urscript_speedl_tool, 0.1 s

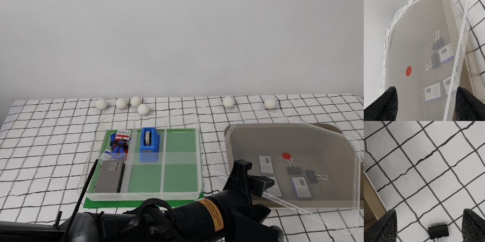R 445 394 209, 13 96 24, 86 1 -50, 50. L 133 380 177, 78 44 45, -9 79 -61, 44. Camera 546, -2 73 69, 100 3 0

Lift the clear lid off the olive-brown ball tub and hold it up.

speedl(in_tool([0.020, 0.063, 0.021, -0.05, -0.29, 0.26]), a=5) # right
rq_move(127) # right
speedl(in_tool([0.100, 0.023, 0.024, 0.29, 0.18, 0.62]), a=5) # left
rq_move(142) # left
